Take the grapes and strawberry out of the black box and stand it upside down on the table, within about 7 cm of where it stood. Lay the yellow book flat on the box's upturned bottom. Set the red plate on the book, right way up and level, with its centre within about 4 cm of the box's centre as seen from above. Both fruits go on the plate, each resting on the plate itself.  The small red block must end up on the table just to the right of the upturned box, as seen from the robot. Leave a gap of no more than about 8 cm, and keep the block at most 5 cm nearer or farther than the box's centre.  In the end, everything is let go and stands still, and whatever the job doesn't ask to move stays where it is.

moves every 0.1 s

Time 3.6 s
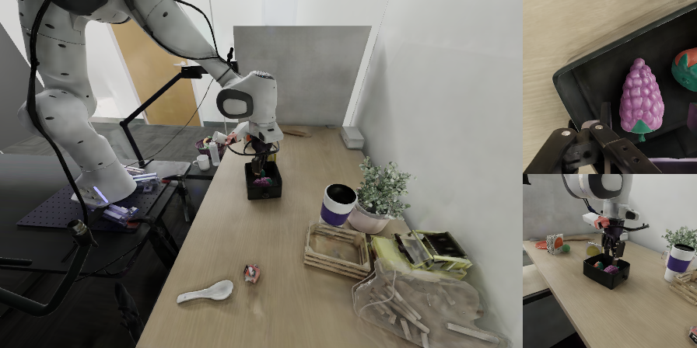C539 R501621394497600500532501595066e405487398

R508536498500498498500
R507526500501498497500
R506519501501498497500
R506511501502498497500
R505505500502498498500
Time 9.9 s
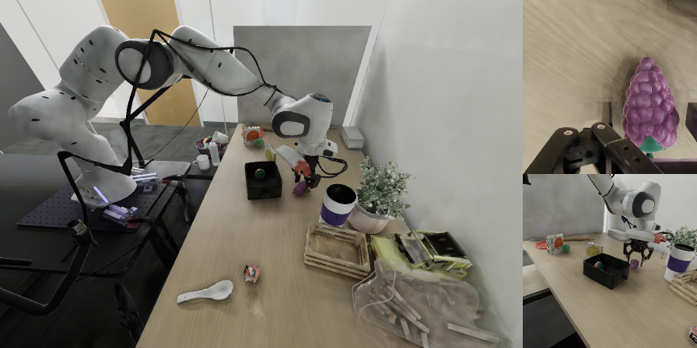C539 R542632387498600501455498589064e431523392

R509499493
R507499494
R506500496
R504500498
R503500500
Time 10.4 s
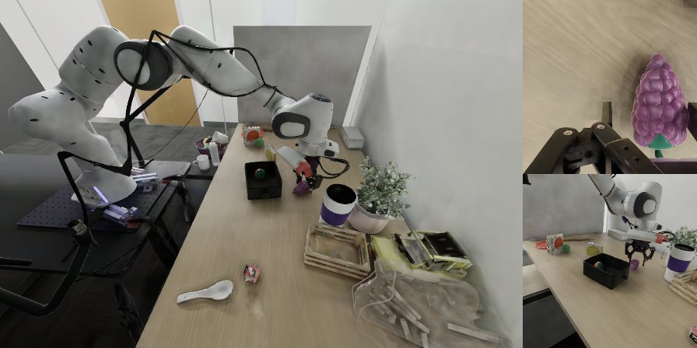C539 R543632386500600500455500589064e432523391

R503500500
R503500500
R502500500
hold
hold
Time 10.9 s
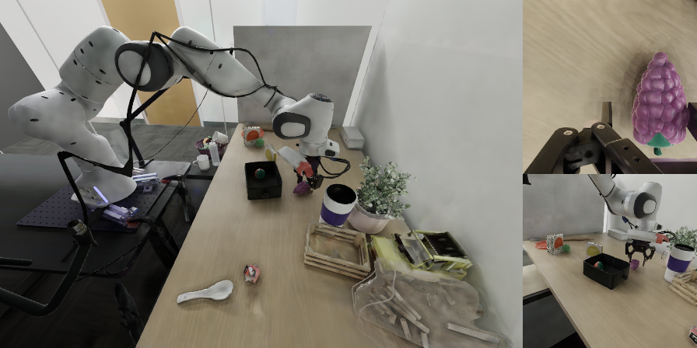C539 R544632386500600500454500589064e432524391

hold
R499486500
R499472500
R492448502500496501500
R484427505500493502500
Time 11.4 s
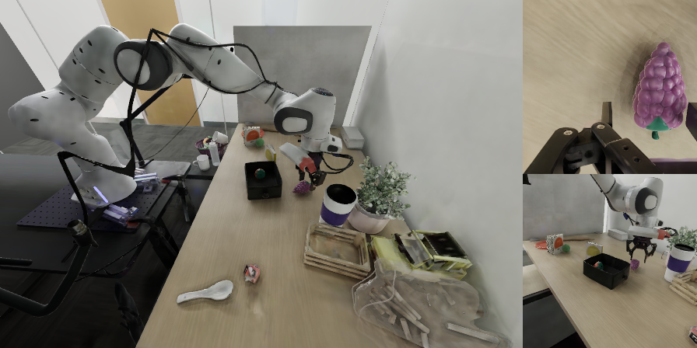C539 R546626386501600500453501588064e430521391

R463427514500479502500
R442437524500468502500
R420458533500457503500
R406475538500452503500
R400484538500449502500
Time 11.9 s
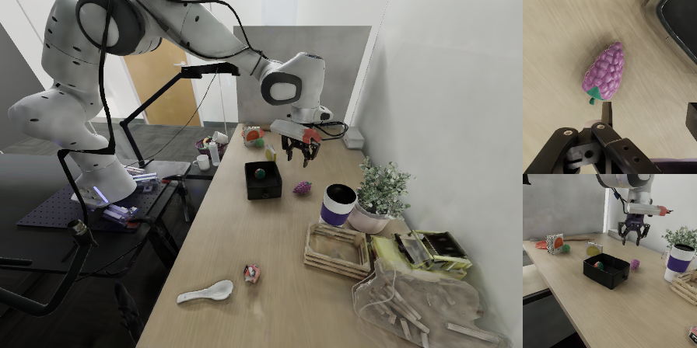C539 R533607396500600500419500558064e419502392

R397488536499448501500
R403488530499452501500
R411488525499457500500
R427489516500467500500
R441490509500475499500
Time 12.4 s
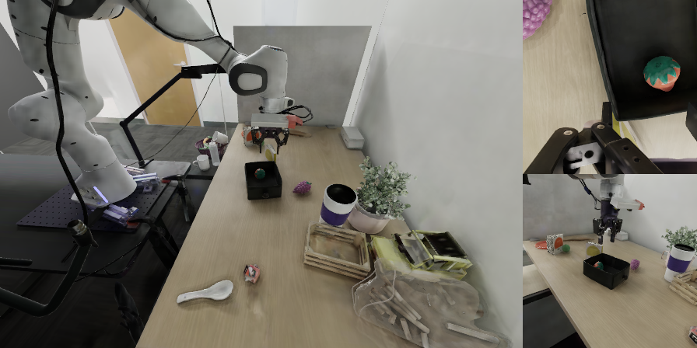C539 R508604408499600500400499505064e403486393

R459493501500485499500
R472495497500492499500
R480497495500497499500
R485498496
R486498496
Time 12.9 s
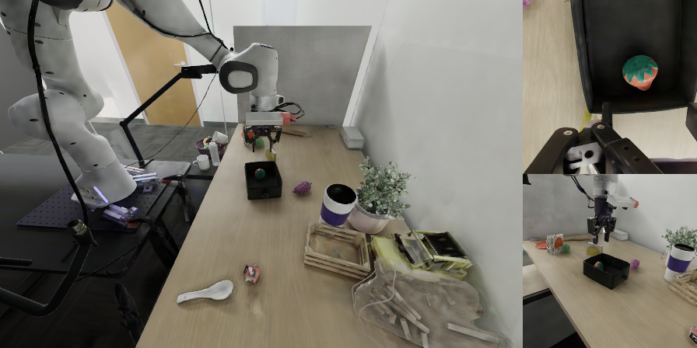C539 R502603409499600500400499495064e399482393

R487498497
R488498498
R490498498
R493499499
R497500500
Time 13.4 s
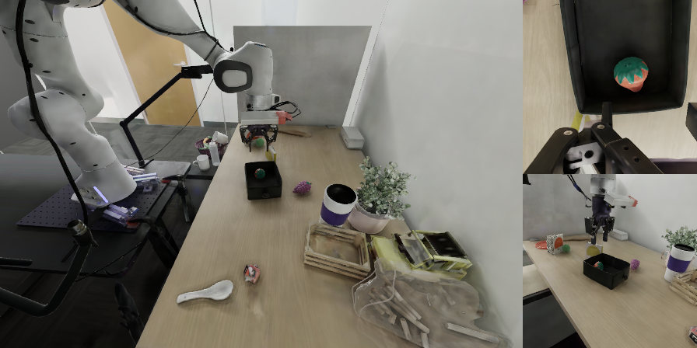C539 R499602408500600499400500495064e395480393

hold
R502502501
R502502501
R502502501
R502502501
R502502501
R502502501
R502502501
R502502501
R503512501501505500500
R504522501501509500500
R505539500500515500500
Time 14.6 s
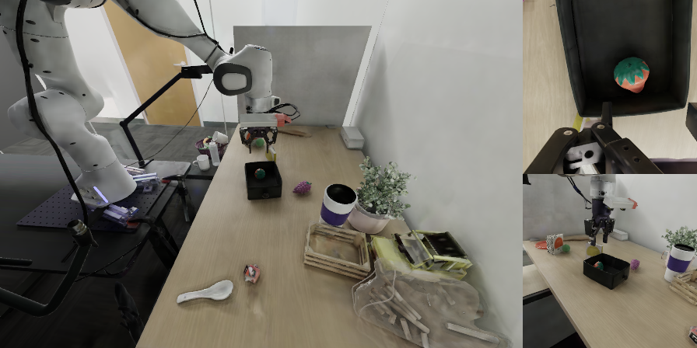C539 R499604408500600500400500498064e396481393

R504553498500520500500
R503557498500517501500
R502557497499512501500
R502547499499507500500
R502537500499504500500
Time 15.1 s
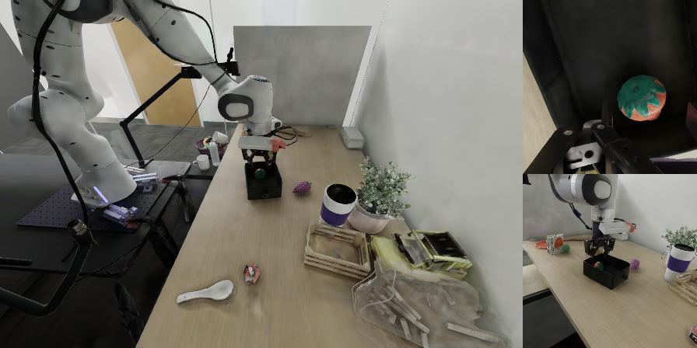C539 R500625408499600501401499515064e407488393

R502526500498503500500
R503519500
R504510500
R504504500
R505500499
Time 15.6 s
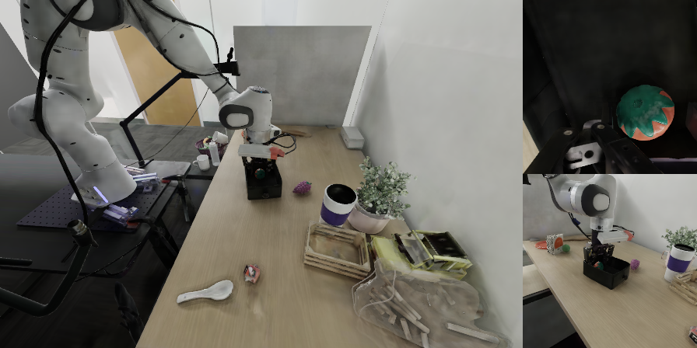C539 R499632408499600502401499516064e410491393

R505499499
R504499498498501499460
R504499498498501500460
R503499499498500500460
R502500500499500500460
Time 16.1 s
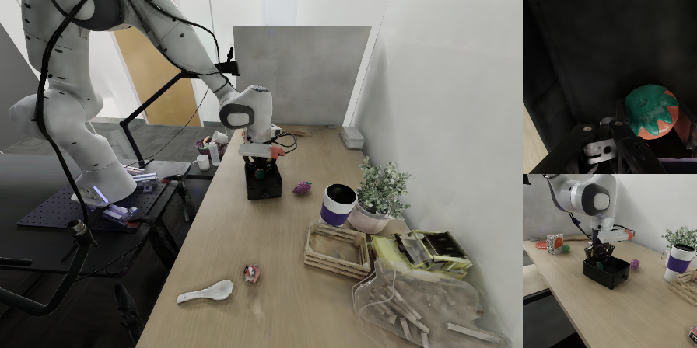C539 R500631408500600501401500517042e410491394

R500501499499500500460
R499501499499500501460
R499501498499500501460
R499501498500500501460
R499501499
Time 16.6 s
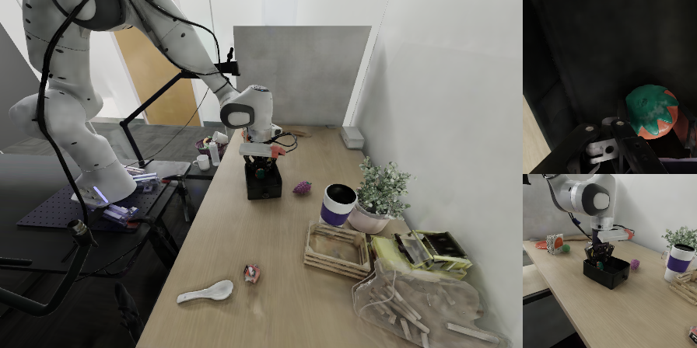C539 R501631408500600500401500517040e410491394

R498501499
R498501499
R498501499
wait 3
R499488497
R500475495
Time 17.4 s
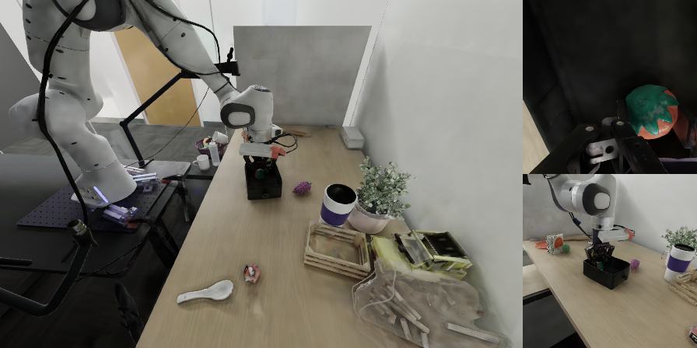C539 R500631408499600500401499517040e410491394

R501449490
R502424488
R515416491
R527418496
R549446508501498498490
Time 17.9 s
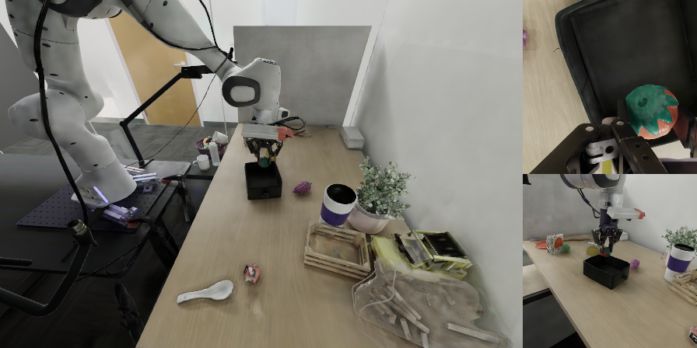C539 R506609403499600499402499518040e405487392

R567475517
R582499523
R593515527
R592528526
R588535524
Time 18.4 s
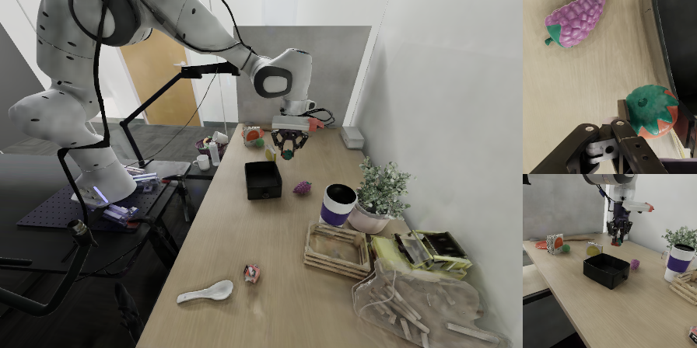C539 R530608408498600500402498517040e418501394

R568545518
R551552514
R533549510
R522542508
R517528507
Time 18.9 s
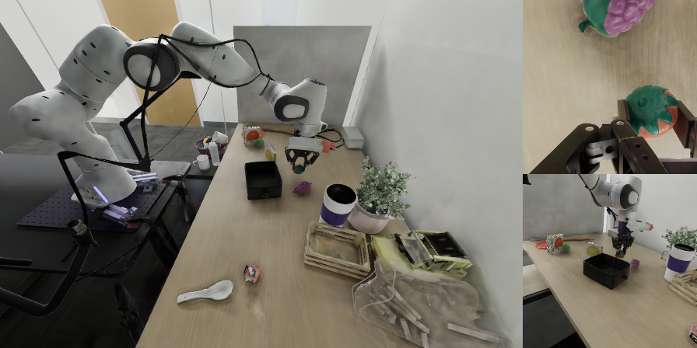C539 R542628410496600500402496517040e431523396

R516516507500499496490
R515509507500499496490
R514506507500499496490
R513502507500499496490
R512499507500499496490
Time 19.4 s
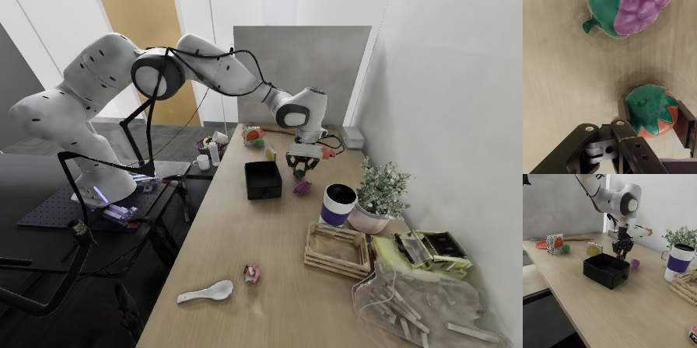C539 R543634410496600500402496517041e433528396

R510498507500499496490
R508498507500499496490
R506498506500499497490
R503499503
R501498501500500499523
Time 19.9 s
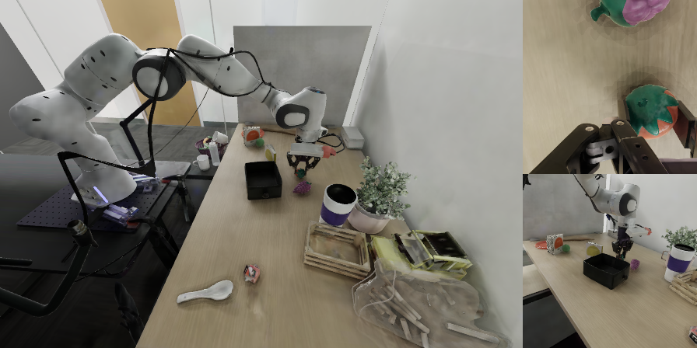C539 R545634412498600500401498517041e433529397

R500498500500500499523
R500498500500500499523
R499498500500500499517
R499498500500500499508
hold
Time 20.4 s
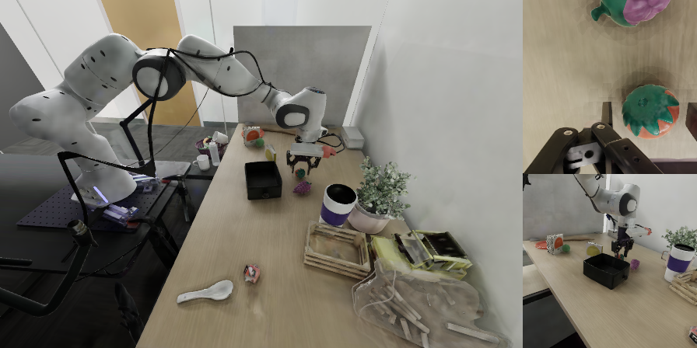C539 R545634412498600500401498517064e433529397

hold
hold
R498499500
R497498500
R497498500
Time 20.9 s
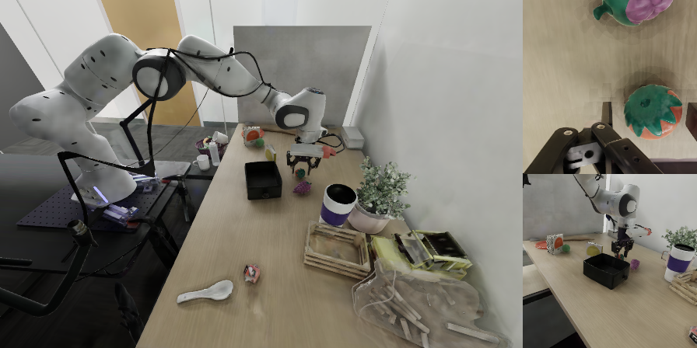C539 R545634412499600500401499517064e433529397

R497497500
R497496499
R498496499
R498496499
R499498500
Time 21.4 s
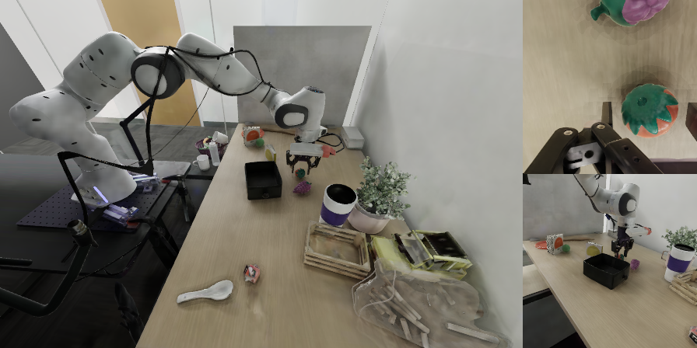C539 R545633412499600500401499517064e433528397

hold
hold
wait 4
R501488500
R501475500
R499451498
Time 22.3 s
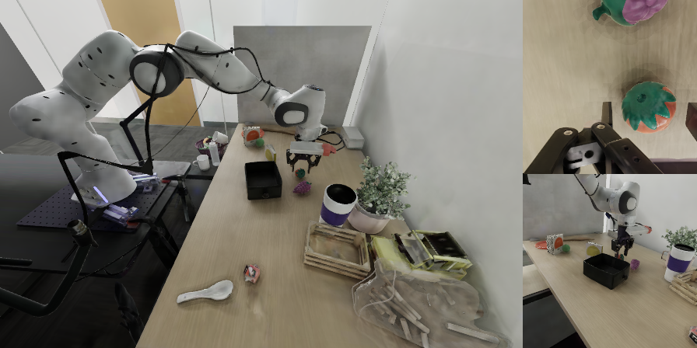C539 R545632412500600500401500516064e432527397

R495431495501499500500
R481436479509496501500
R466448463516493502500
R450474445524490503495
R441493435529488503495
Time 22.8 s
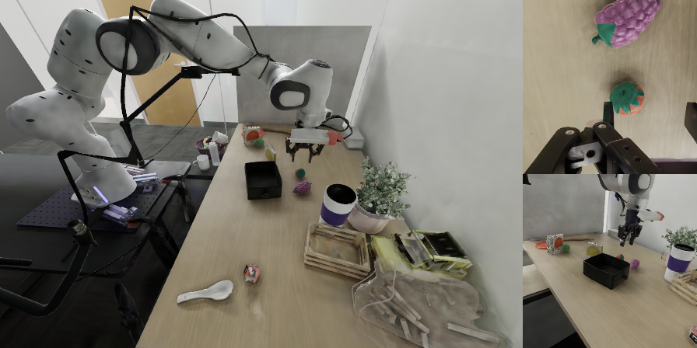C539 R539612400499599513401498511060e425511387

R438504433532487501494
R439508437533487499500
R443506444532487498500
R446503449532487497500
R456498459529488497500
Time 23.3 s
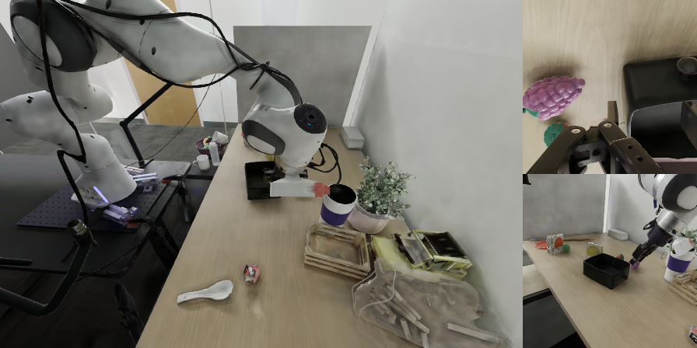C539 R519616374493589545400494497056e417504365

R465496466526489497500
R480496478521491496500
R491497487517493496500
R503497497512495496500
R510495503508497496500
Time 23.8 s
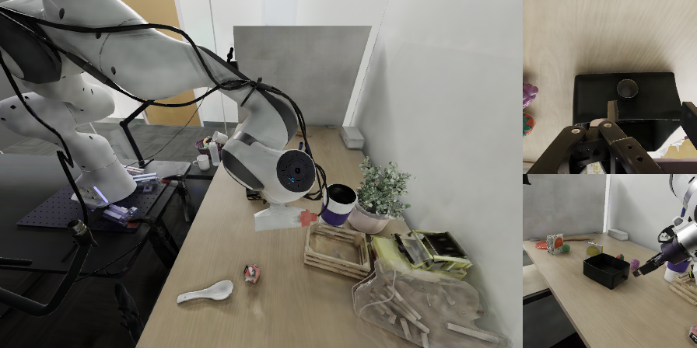C539 R505617362489577562401496487056e413506353

R513494505506498496500
R513493505506498497500
R512493503505498497500
R512494502505499497500
R511496500505499497500
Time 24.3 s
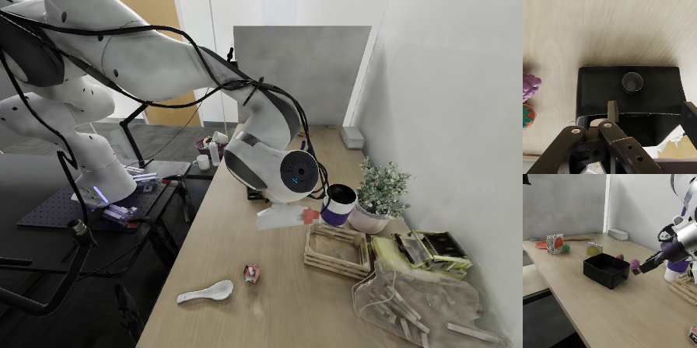C539 R506616364489576564401498485056e414508353

R508498499504500498500
R505499498
R502500499
hold
R499499502
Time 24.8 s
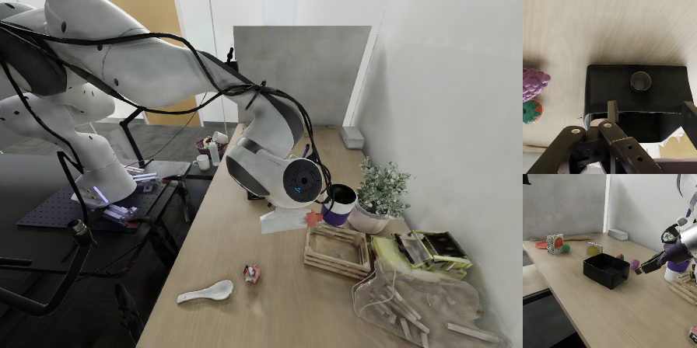C539 R508616363490574567401500486056e414510351

R499499502
R499499501
hold
R498499500
R498499500
R498499500
R498499500
R496510504504501501500
R495521509510502502500
R493530513514503502500
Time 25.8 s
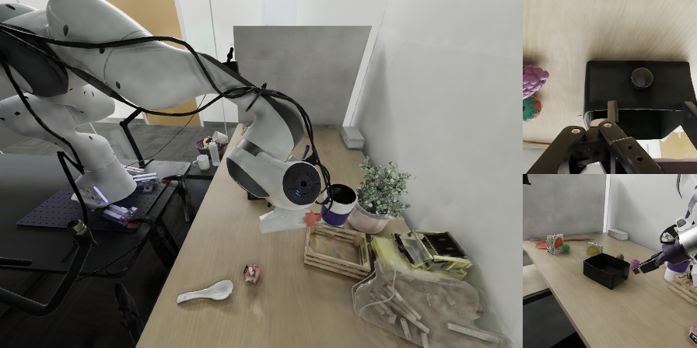C539 R508617365490571570401499486056e415511351

R493537514516503502500
R496534515513503501500
R499527516510502500500
R502518516506501499500
R505513515503500498500
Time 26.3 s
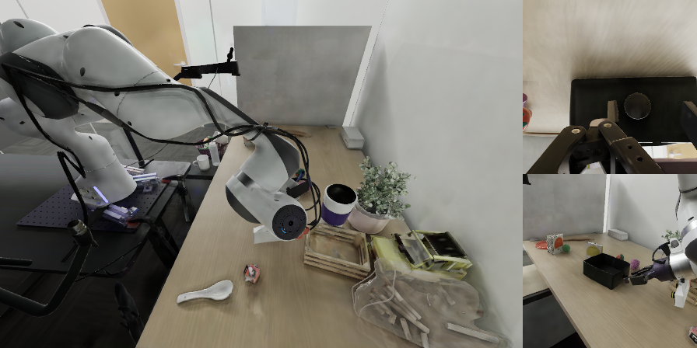C539 R504628371489561579401497489056e417519347

R506508510
R506506505
R505506502
R504506501
R504506501500501498460
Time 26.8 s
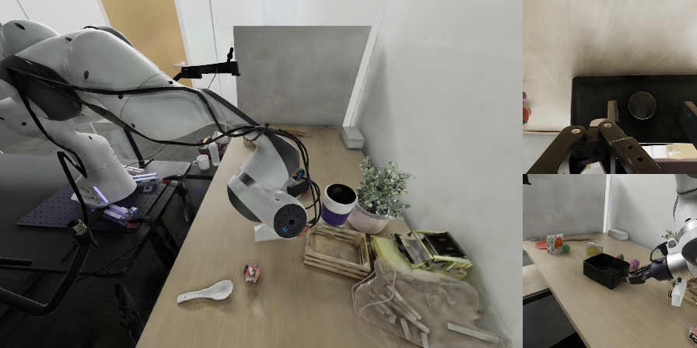C539 R505628373489560579401498488054e417519347

R504506501500501498460
R503506501500501499460
R502505501500501499460
R501503501500500499466
R500501500500500500475
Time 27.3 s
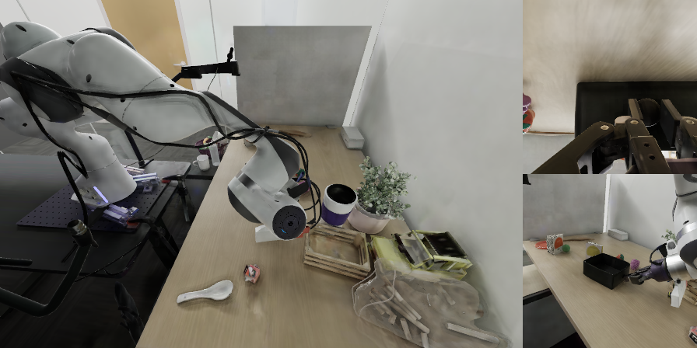C539 R506629373491560579401499489023e417520347

R500500500500500500477
R499500500500500500477
R499500500500500500477
hold
R500487496501502503490
R500474492502504506490
R499450490503512518490
R496427489505518530490
R491418496504526543490
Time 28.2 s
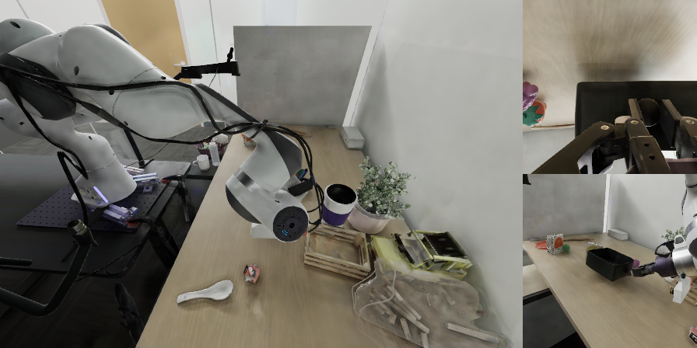C539 R506622372492557582401488498023e416519346

R486419503503530552490
R481427510502533559490
R477433515502534562490
R475442517501534564490
R475446517501533565490
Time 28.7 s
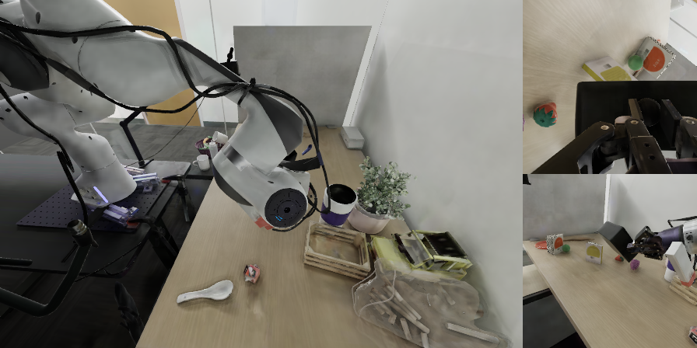C539 R503596375493544589445424533023e411507350

R477455517500533565490
R479462516499533565490
R481474515498532566490
R484483515498531566490
R487491514498531567490
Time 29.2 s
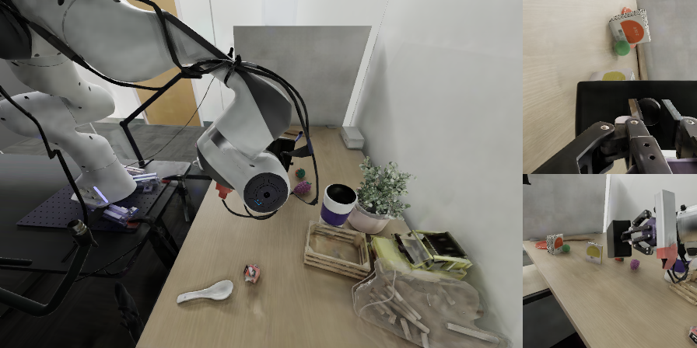C539 R500587380496540592523411539023e408499355

R490496513498531567490
R493499512497531567490
R494499511497531566490
R495499511496529564490
R495498511497528561490
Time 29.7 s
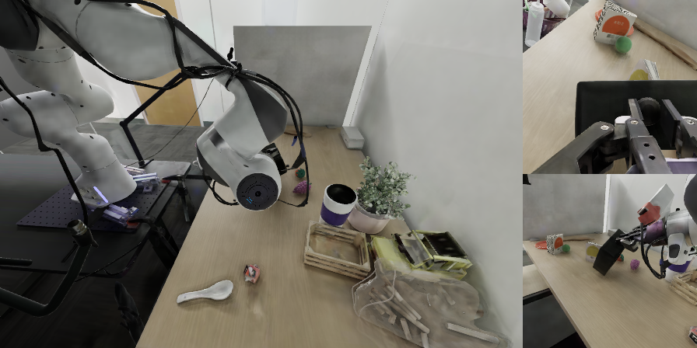C539 R500590384500539592594468514023e408497359

R495504509497521545490
R494511508497514529490
R494516490498508517490
R493522473498504510490
R493530461498502508490
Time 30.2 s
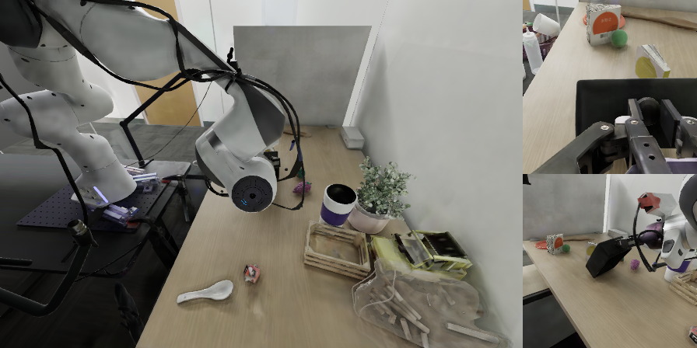C539 R500594382503540592600495499023e409497360

R494537455498500507490
R495544456499498506490
R495548458499497505490
R496552465500496504490
R498552471500496503482
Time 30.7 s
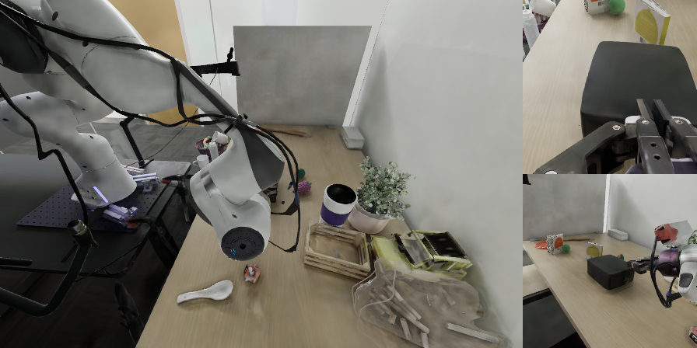C539 R498610368505541591600498496005e413507353

R500549480501495503491
R500547487500495502500
R500500500500500500500
R500500500
R501490499
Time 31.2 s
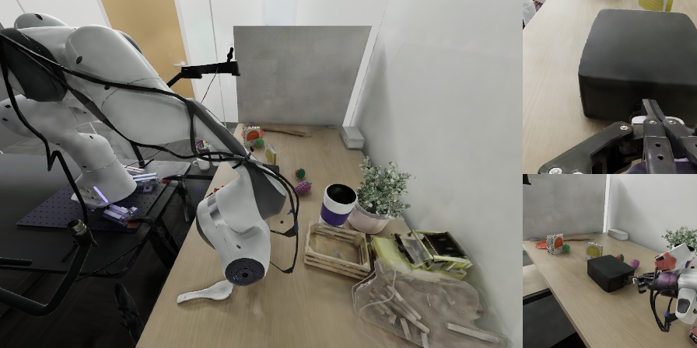C539 R498622365505540592600498496000e417516350

R500491499
R498492500
R498492500
R498493501
R498494501
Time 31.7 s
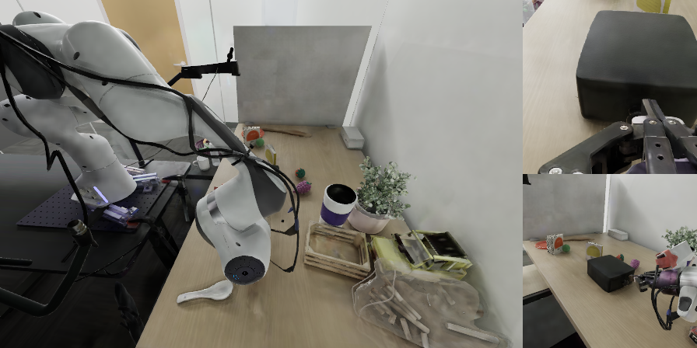C539 R499620365505540591600497496000e417515350

R497496501
R498499501
hold
hold
hold
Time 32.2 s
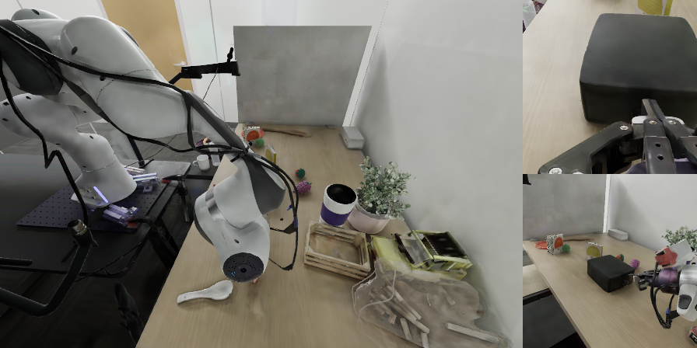C539 R498619365505541591600498496000e416514351

hold
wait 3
R501492491
R500483484500499499500
R501461485495494492500
R500441488490489485500
